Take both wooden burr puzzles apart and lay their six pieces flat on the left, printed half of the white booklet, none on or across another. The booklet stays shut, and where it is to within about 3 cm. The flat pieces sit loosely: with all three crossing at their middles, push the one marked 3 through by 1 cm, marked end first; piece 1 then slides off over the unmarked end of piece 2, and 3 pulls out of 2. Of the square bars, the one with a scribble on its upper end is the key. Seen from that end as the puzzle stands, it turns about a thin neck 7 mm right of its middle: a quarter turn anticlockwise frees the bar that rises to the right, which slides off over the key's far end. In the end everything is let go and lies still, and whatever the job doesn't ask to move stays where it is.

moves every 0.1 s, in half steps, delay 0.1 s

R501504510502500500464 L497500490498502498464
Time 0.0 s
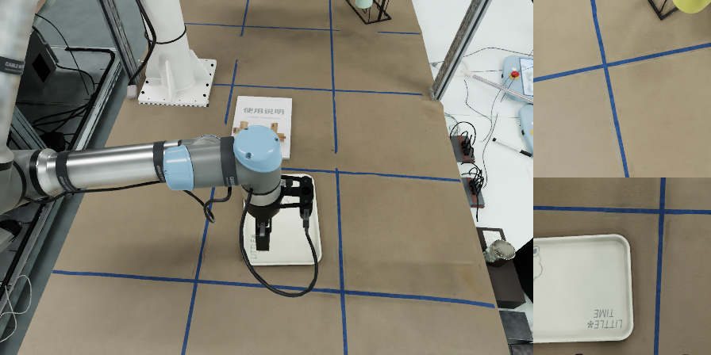C555 R499692350503600503495504400087 L544686727499600501474501403088

R500506522504500500464 L494502478498502496464
R500516554512500499464 L484502447491506493464
R498524582518500499490 L476504418487508489490
R497536627526502498477 L463506374481514481481
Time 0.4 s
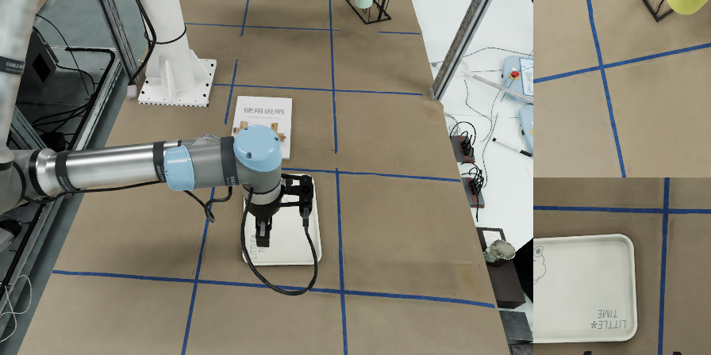C555 R499693353503600506495506400059 L543686723501600499473500404056

R498546663534502497493 L452508337476518476500
R497554695540502497500 L441510300472522470500
R494560717546502497500 L431510275467524466500
R493564731548502496500 L424510257463526465500
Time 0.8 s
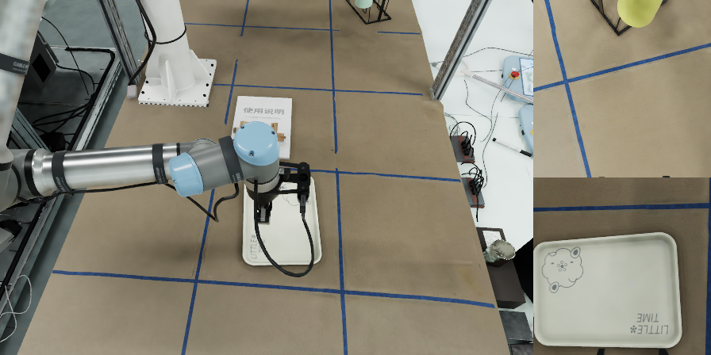C555 R500698373505598520495520402052 L538688703511599489465494407052

R490566737550502496500 L421508247461528463500
R488566742552502496500 L419506243459528463500
R488566744552502498500 L416506242459528463500
R490564743552502498500 L416506240459528463500
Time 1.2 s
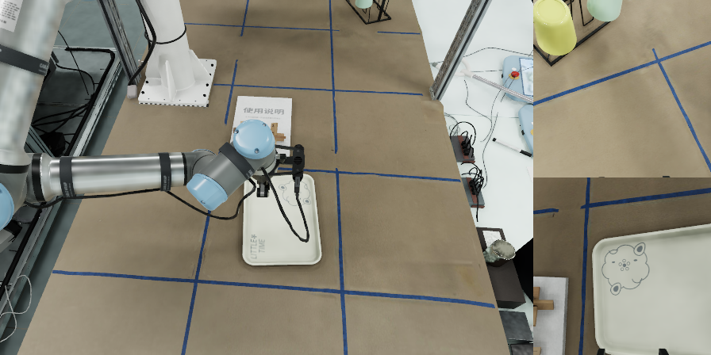C555 R500706398507593537495537407052 L530689677523594475454488412052

R490564741552502498500 L416504240459528463500
R491558723548502498500 L416504240459528463500
R491554703544502497500 L416504240459528463500
R492542665536502497500 L416504240459528463500
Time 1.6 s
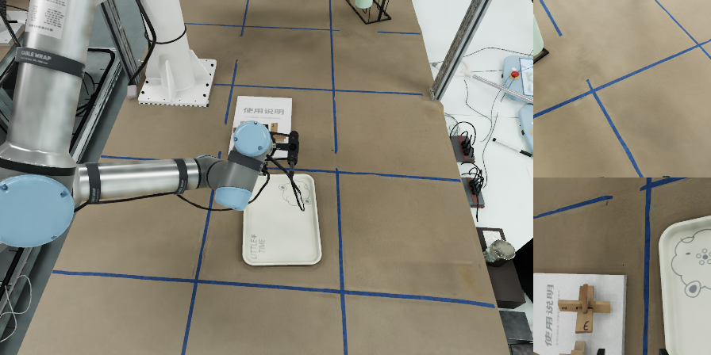C555 R499714429509582557495557418052 L520691642534583455440482422052

R494534633528502498500 L416504240459528463500
R497522590520502499500 L416504240459528463500
R498514558512500499500 L416504242459528463500
R498508532506500500500 L417504244459528463500
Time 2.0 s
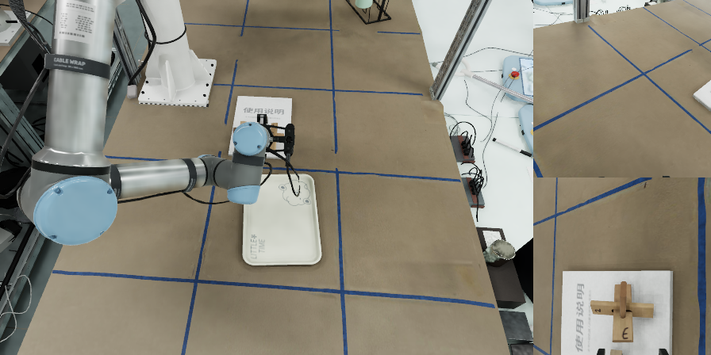C555 R498718443510575565495565425052 L512692615539570440429481432052

R499504516 L417506248459528463500
R501502508 L422506265463524465500
R500502504 L430506283466522468500
L441504322472518474500
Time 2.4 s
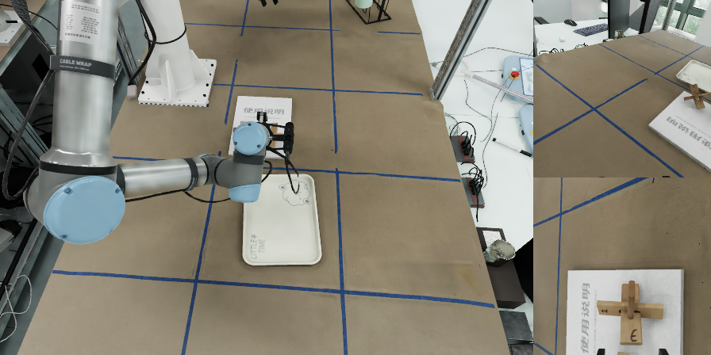C555 R498718446510574566495567426052 L501693581540551424418483445052

L451504353478516478500
L466502398485510485500
L477502432489508489500
L487500461494504494500
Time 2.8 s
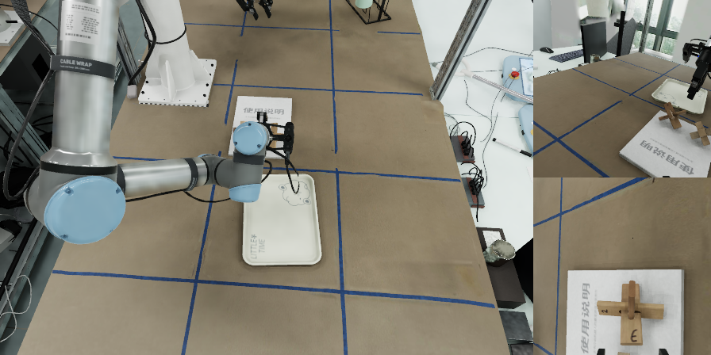C555 R498719446510574566495567426052 L496693565539541418414486452052

L492500479
L495500488
L498500494
hold
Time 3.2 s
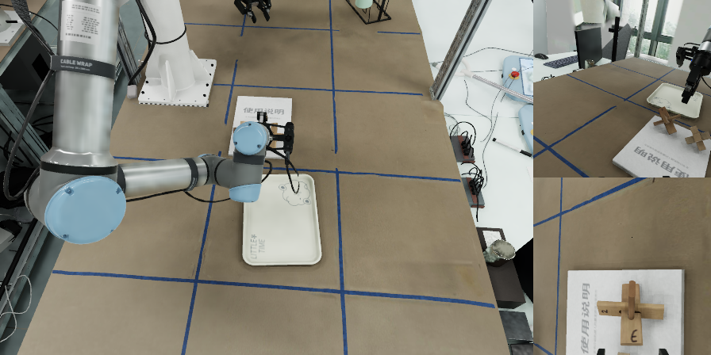C555 R498719446510574566495567426052 L495693563539539417413486453052

hold
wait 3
R500508506
R503516514
R507542534498502500500
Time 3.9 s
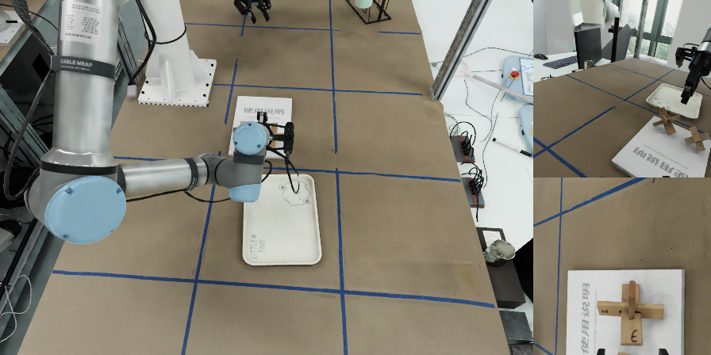C555 R498719447510574566495567426052 L495693562539539416413486453052

R512564551
R513578561498504500500
R513584567
R510566553
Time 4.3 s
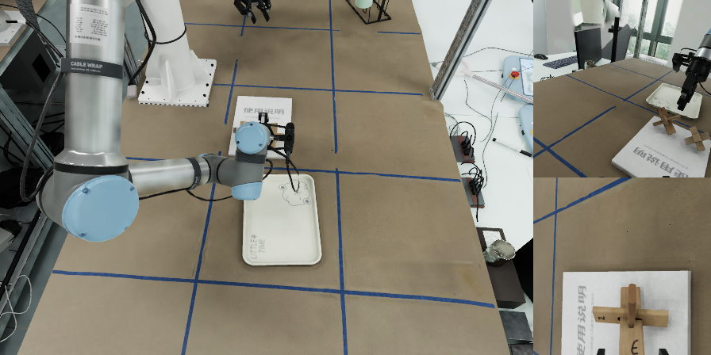C555 R499725452510575566494566425052 L495693562539539417413486453052

R507548540
R504530526500502502460
R503518514500500502460
R501510508500500500460
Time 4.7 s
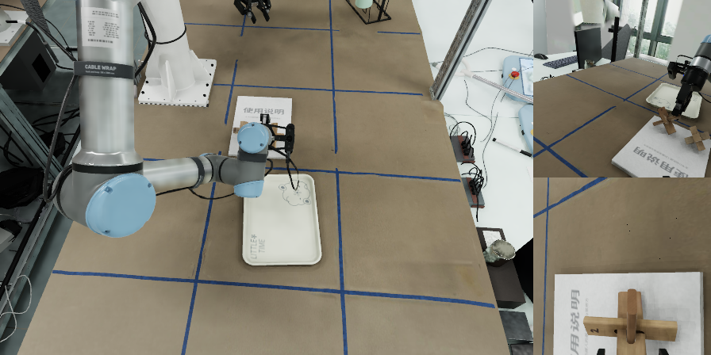C555 R500732457511575565493566425052 L495693562539539417413486453052

R500504504
R500502502500500500461
R500502502500500500472
R500500500498500500472
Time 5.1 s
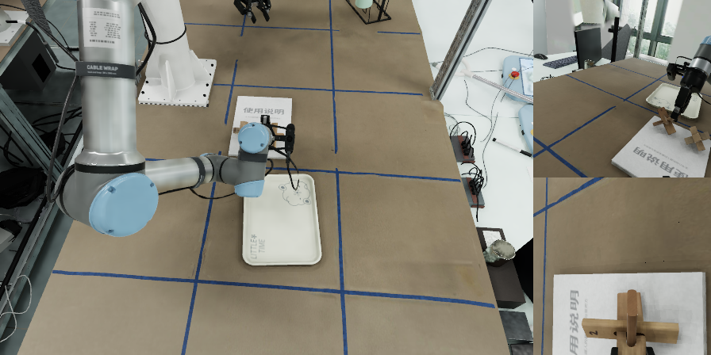C555 R500733458511575565493566425028 L495693562539539416413486453052

R500500500498500500472
R500490504
R500478506500500500490
R508448527506500496490 L503504492
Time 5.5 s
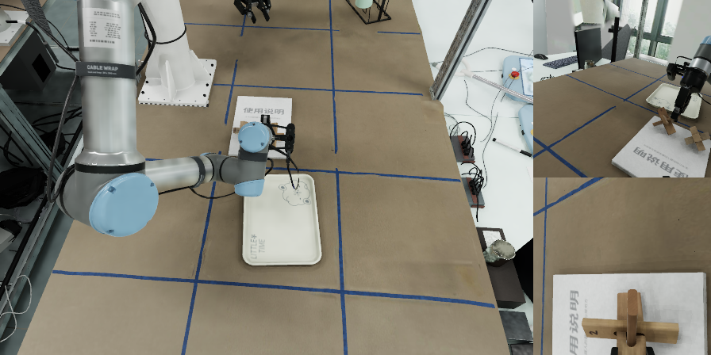C555 R501732458511575565493566425028 L495693562539539417413486453052

R514422549509500491490 L509508481
R525416588515500485490 L521522454498498502500
R535418620521500480490 L531534430498496504500
R544426655526500476490 L548552392496494506500
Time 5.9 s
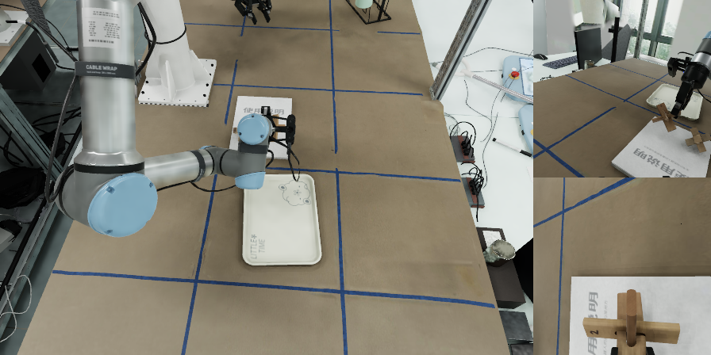C555 R503724465514572568496569428028 L496694559539538417413485452052

R549436679530500472490 L562566361494492506500
R550442691532500470490 L570574342495492508500
R553448697534500469490 L576578334495492508500
R548454681530500472490 L567568351495492508500
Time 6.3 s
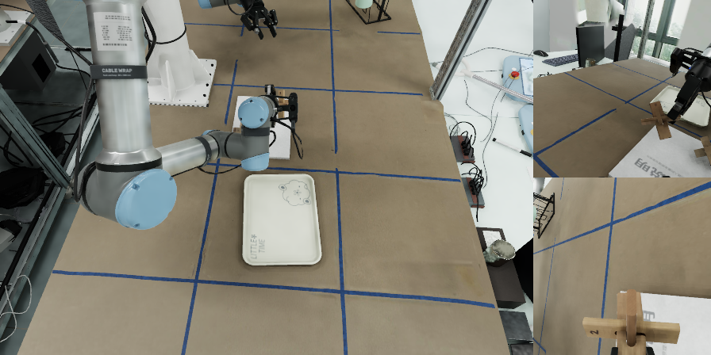C555 R508717483521562575504576436028 L502701545541538417415482450052

R544460663528500474490 L560560369496494506500
R533468626521500480490 L543542405496496504500
R525476594517500485490 L531528433
R515484561509500491490 L517516459
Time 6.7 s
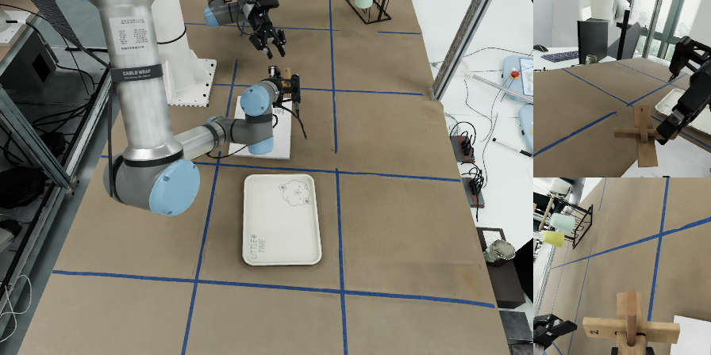C555 R513712503527551582512583445028 L510709530542538417417479448052

R509492535506500496490 L510510477
R503496518 L505504488
R503498508 L502502494
R500500504
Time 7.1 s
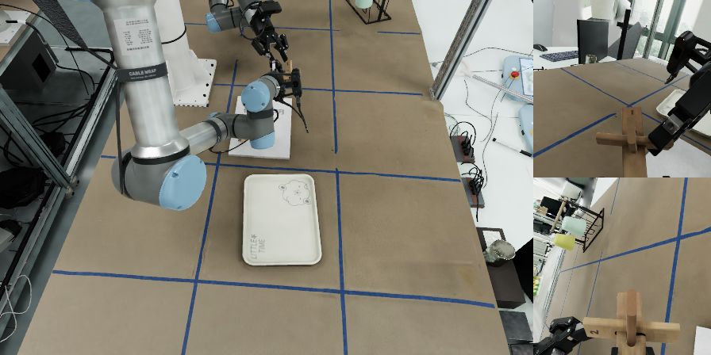C555 R515711509528547584515584448028 L511710526542538417417478448052

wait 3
L503508490502502498500
L506514479504504496500
L517528453507508489500
L525540432509512485500
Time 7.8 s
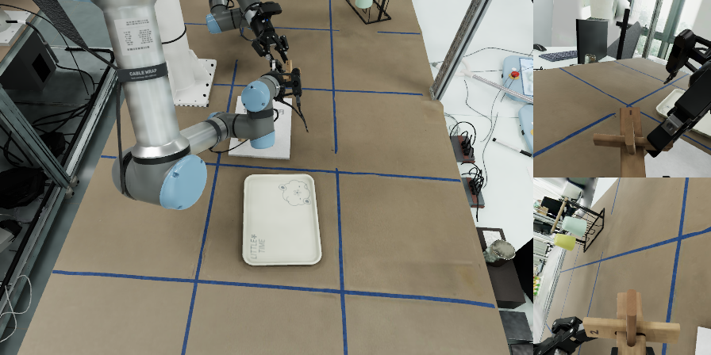C555 R515711509528547584515584448028 L512711524541538417417480449052

L525538432509512485500
L524534440507510489500
L517522459504506494500
L510514475
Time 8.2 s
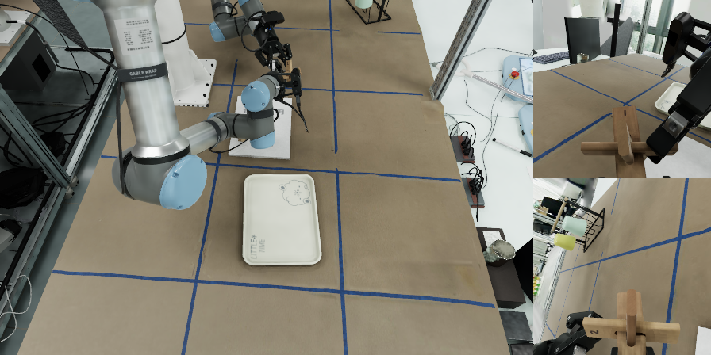C555 R515711509528547584515584448028 L515716516540538417413486452052

L507508485502502498460
L503504492502500498460
L502502496500500500460
hold
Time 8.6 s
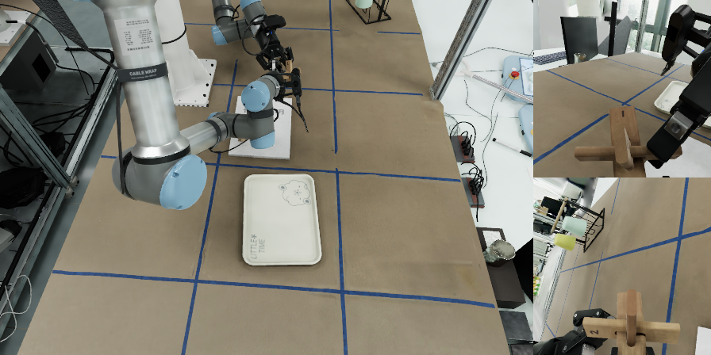C555 R515711509528547584515584448028 L515717514539538417413487453044

L502502500500500500464
L498500498500500500472
L498500498500500500472
R498498498 L498500498500500500472
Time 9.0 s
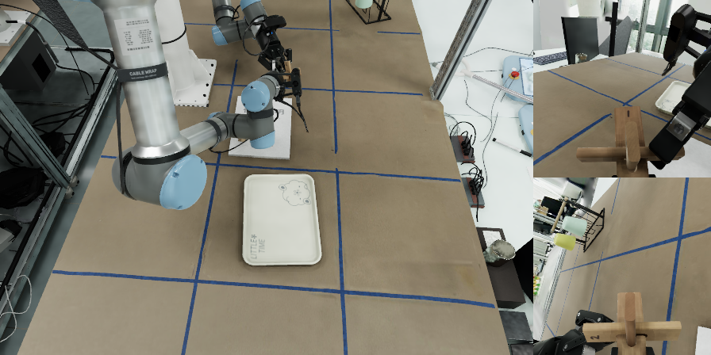C555 R514711509528547584515584448028 L516717515540538417413487452028

R494498496
R487498493
R481496489
R481498489
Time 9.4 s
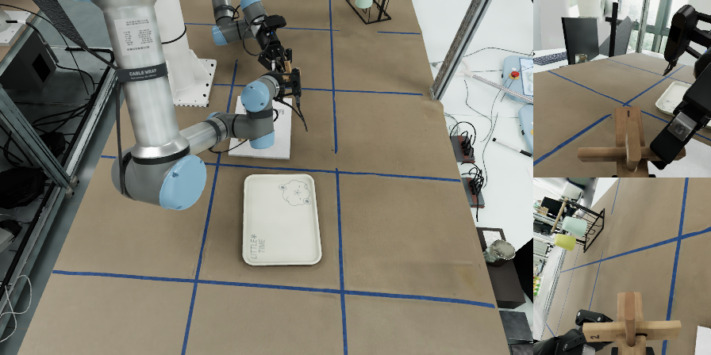C555 R514711509528547584515584448028 L516717514540538417413487452028

R483498491
R488494497
R492490503
R494486504
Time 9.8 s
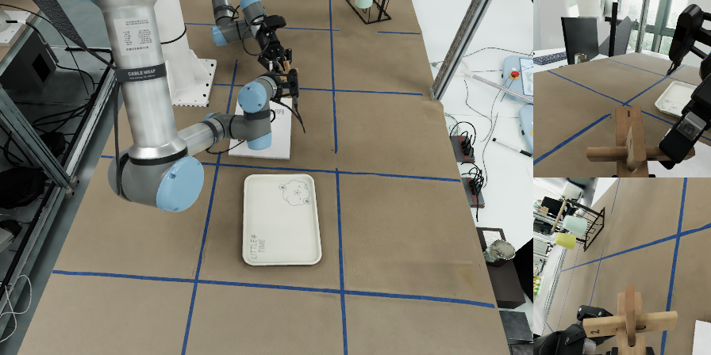C555 R512710508528547584514584448028 L515717514540538417413487452028

R495484508
R495484508
R496490506
R498494502
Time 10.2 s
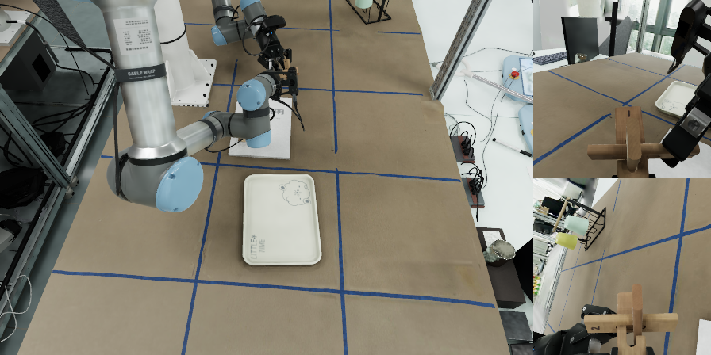C555 R512709508528547584515584448028 L515717514540538417413487452028

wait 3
R496492504 L502504498502500500490
R497486508 L502508496504502502490
R493470519 L503518490506502504490
R492458527 L505526486510502505490
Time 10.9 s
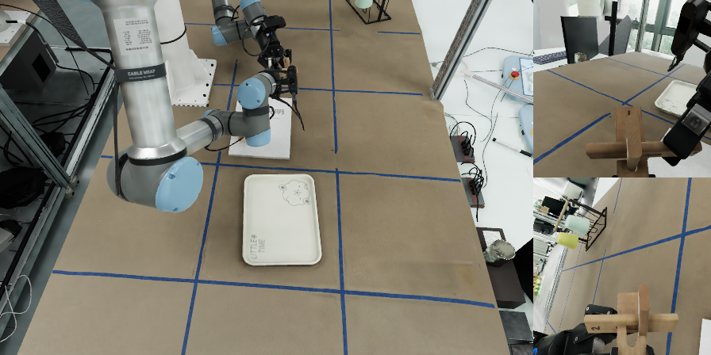C555 R511708509528547584515584448028 L515717514539539417413487453028

R490446531 L503526486512504505490
R489440535 L499524488512506503490
R493452515502492498490 L481522493520518501490
R495464492502486498490 L466522497526528498490
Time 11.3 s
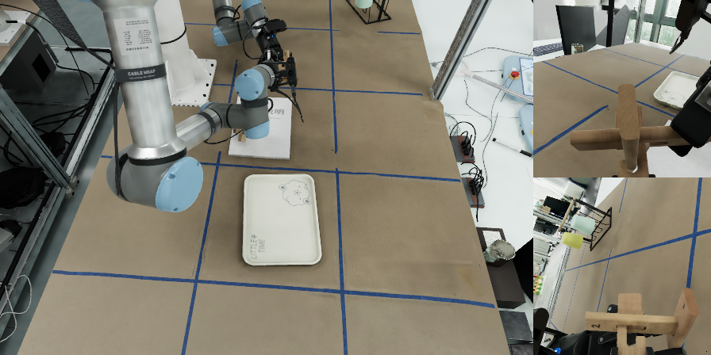C555 R510702512528547584515584448028 L515720512537544418412487454028

R503486454502472496490 L438524499540546495490
R510502419504462496490 L416528502550560492490
R516520391504452496490 L398534504559574490490
R519530372504446496490 L386536507567582489490
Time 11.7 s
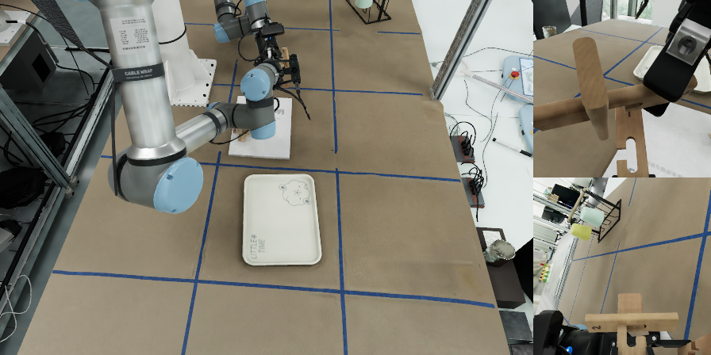C555 R510700509520546586521584450028 L508723511524555420405495468028

R520534364504444496490 L380538507569586489490
R520536362504444496490 L378536507572588491490
R519530378504452496490 L388530506564580491490
R516526396502460496490 L400526507558572492490
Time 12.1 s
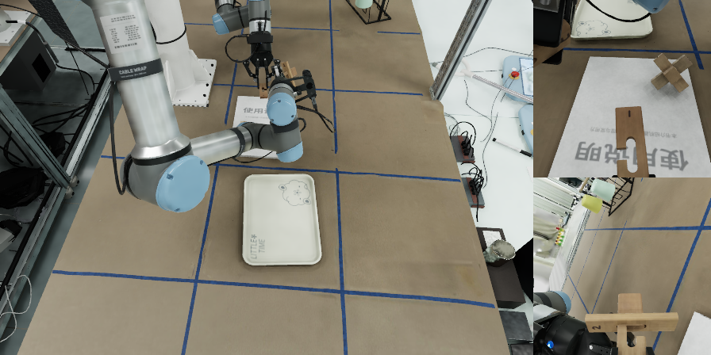C555 R513703494501544590532585458028 L494729512502576435400504502028

R511518427502472496490 L422520506544556495490
R507512453500484498490 L438514505532542496490
R504506474500490498490 L460508503520526499490
R503502488 L478504502512514499490
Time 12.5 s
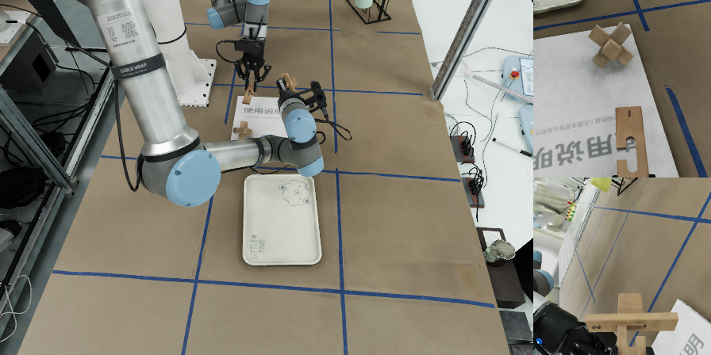C555 R514706484490544589539585463028 L484732513490588453404504528028

R502502494 L488500499506508500490
L494500498
hold
hold
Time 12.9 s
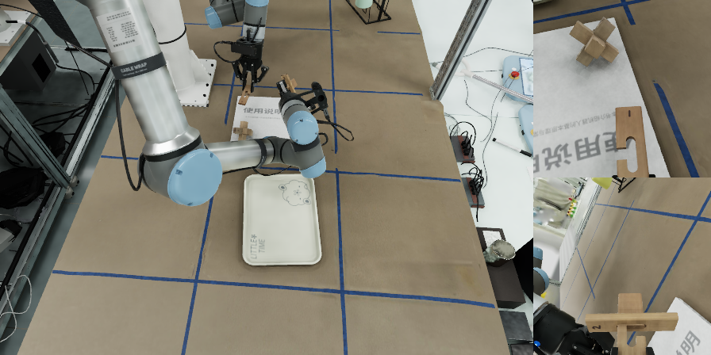C555 R514706483488544589540584464028 L482732513488589457406503533028

hold
L498504498
L498510496
L494526494498500500490
L489542493
L487554491496498500490
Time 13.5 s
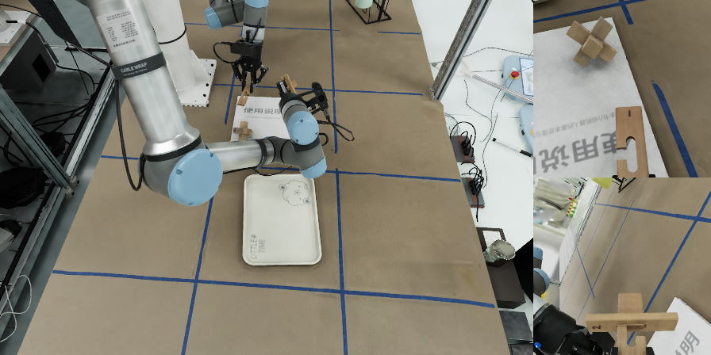C555 R514706483488544589540584464028 L481734513487589457406503533028

L483562491
L485554493
L490544495496498500490
L494530496498500500514
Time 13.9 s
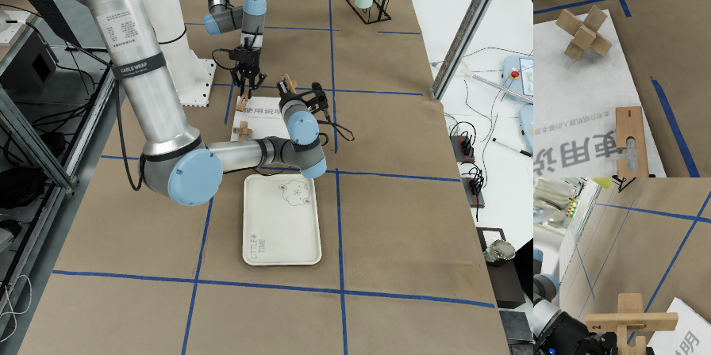C555 R514706483488544589540584464028 L479740512487589456406503533028

L496520496498500500511
L498512498498500500511
L500506498498500500511
L500504500500500500505
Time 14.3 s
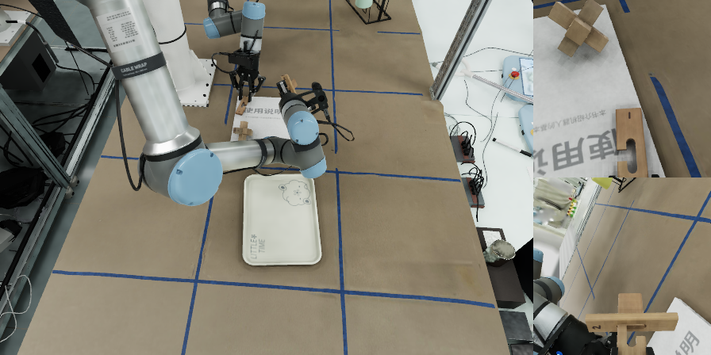C555 R514706483488544589540584464028 L478743511487588455406503533039

hold
hold
hold
L502490502500498500514
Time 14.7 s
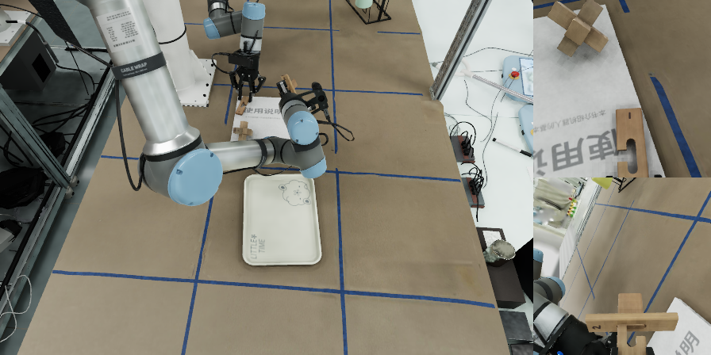C555 R514706483488544589540584464028 L478743511487588455406503533039

L502480506500498500514
L509452509500492506514
L513426515499486512513
L525418512500472526500
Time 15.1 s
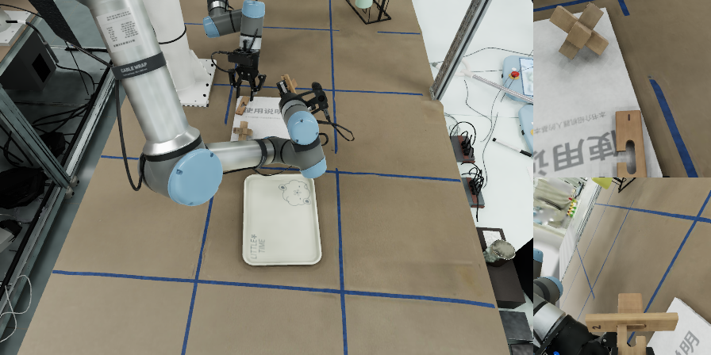C555 R514706483488544589540584464028 L478739512487588455405502531053

L533418510501460538500
L542424501502442556500
L550428496501428570500
L561424485503410588500
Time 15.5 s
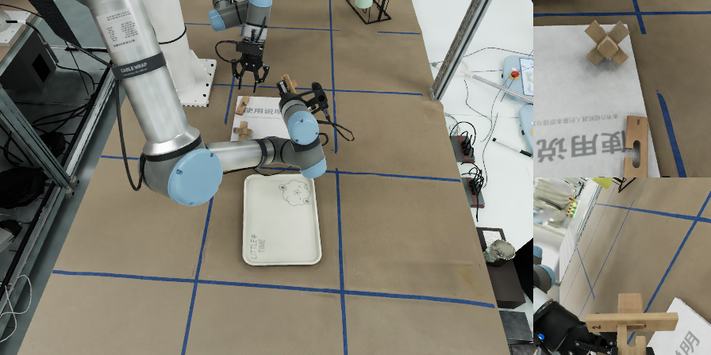C555 R514706483488544589540584464028 L482730512480585452402485514053

L571422483502396602500
L579418480502384612500
L583414480503378620500
L587412477503374624500
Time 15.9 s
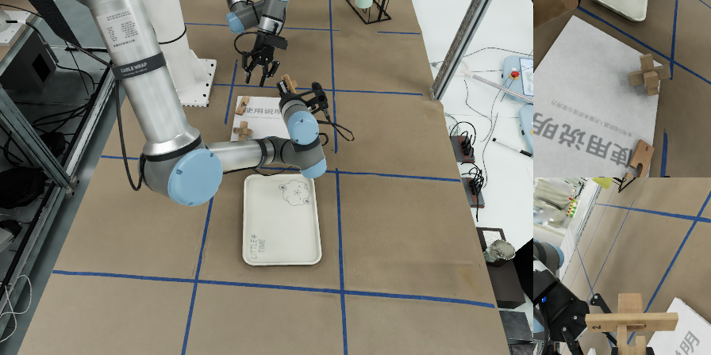C555 R514706483488544589540584464028 L489721510470575442419448475053

L591408477504368630500
L597404477502360638500
L600398474503354644500
L603398476503352646500
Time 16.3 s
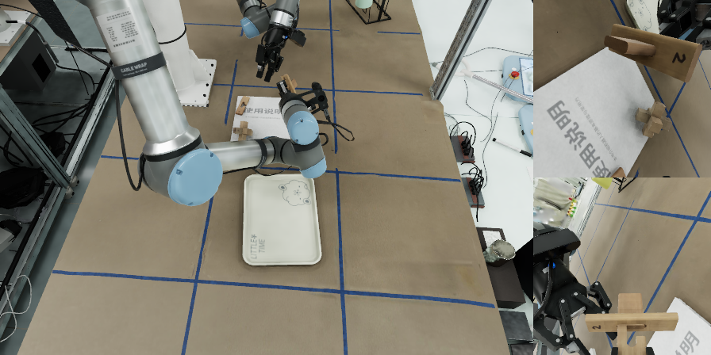C555 R514706483488544589540584464028 L497713507469563429463423448053

L605396476501350648500
L601402476501358642500
L595406479498366635500
L583420484499384616500
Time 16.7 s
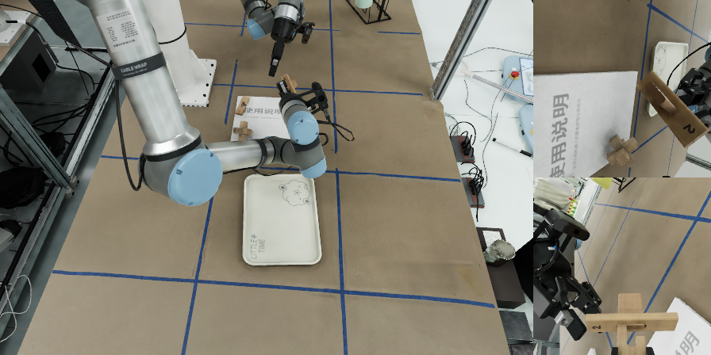C555 R514706483488544589540584464028 L506705505479554418522421443053

L571430487497402598500
L554448492497428572500
L536464497497452546500
L522480500498474526500
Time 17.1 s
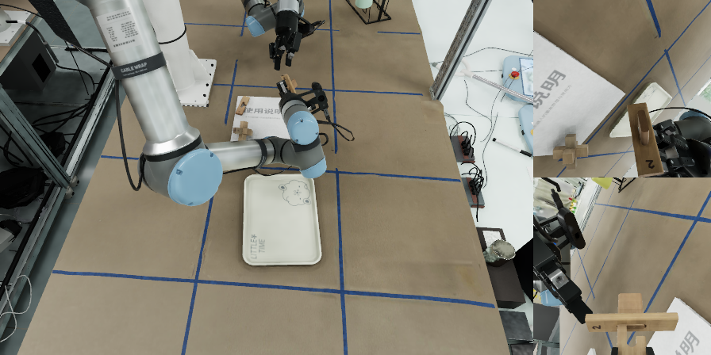C555 R514706483488544589540584464028 L513698503492548413566437459053

L512490501499486514500
L506496502498494506500
L504498502
L504498504
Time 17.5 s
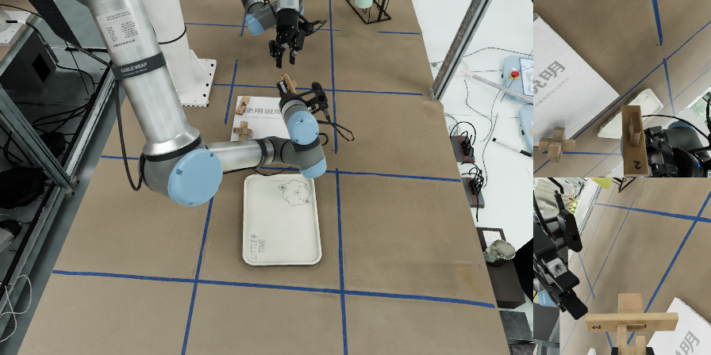C555 R514706483488544589540584464028 L514696503495547412574443465053

L502500504
L504500504
L504500504
L505506492502498500500
L507514481
L509528453506498500500
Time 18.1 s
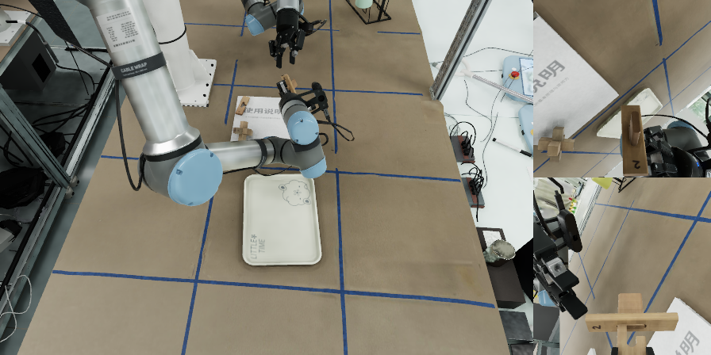C555 R514706483488544589540584464028 L515696503495547412574442465053

L509540427508500499500
L507540427506500500500
L505536435
L503524456
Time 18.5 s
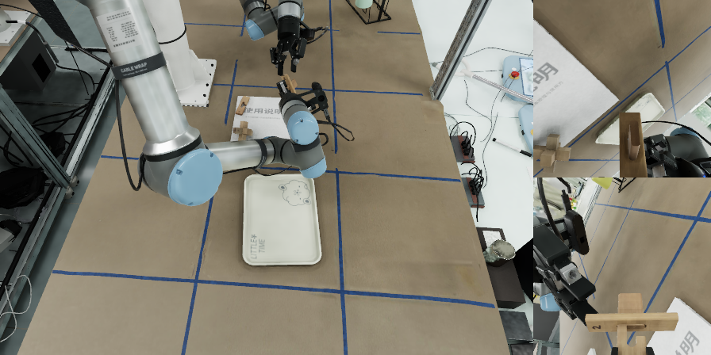C555 R514706483488544589540584464028 L516701495495549413574443464053

L500514474
L499508486500500500460
L499504492500500500460
L500502496500500500460
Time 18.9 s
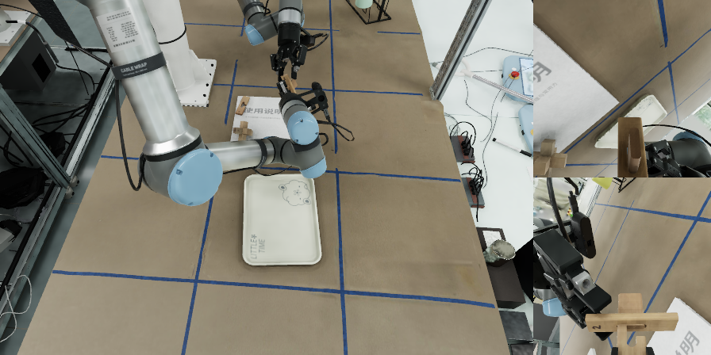C555 R514706483488544589540584464028 L516703492495550413574444464052

hold
L500500498500500500464
L500500498500500500473
L500500500500500500473
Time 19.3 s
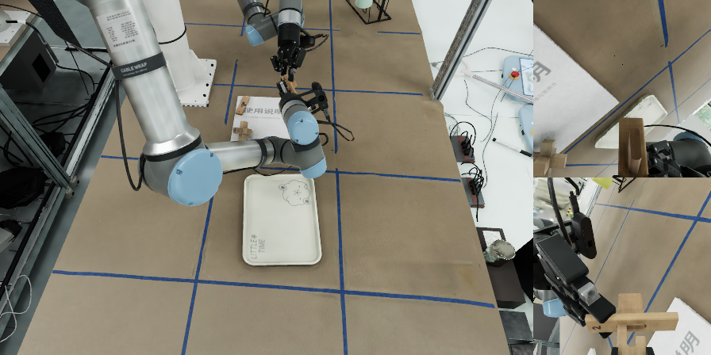C555 R514706483488544589540584464028 L516703491495550413574444464027

R498498494 L504500504500500500473
R493498486 L507502510
R484496473 L516502523
R475494460 L523504534
R475494460 L525504538500502498490
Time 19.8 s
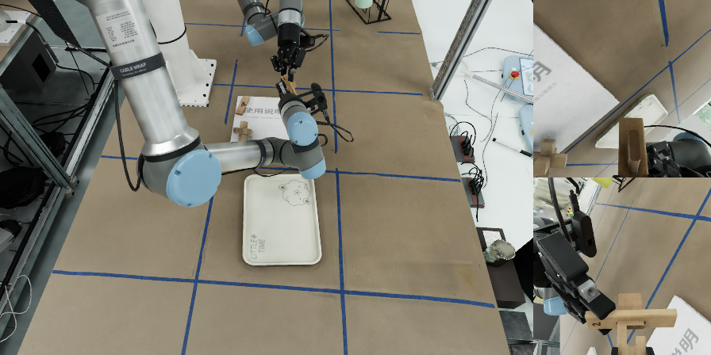C555 R513706481488544589540584464028 L516703492495550414574444463027

R477496464500500498490 L521504539500504494490
R480504477497494490490 L509504533501514482490
R485514489495490480490 L498506532500524472490
R486530501489482467490 L484506533500538452490
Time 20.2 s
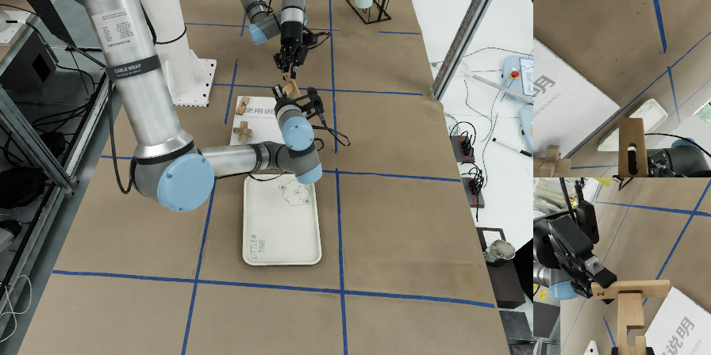C555 R510706477488544589541584464028 L518704496494550414572442462027

R485542509485474455490 L475508538501552438490
R481554517482468445490 L463512547502568416490
R479560520479462437490 L456516553503582400490
R480564522477460434490 L446518562501598384490
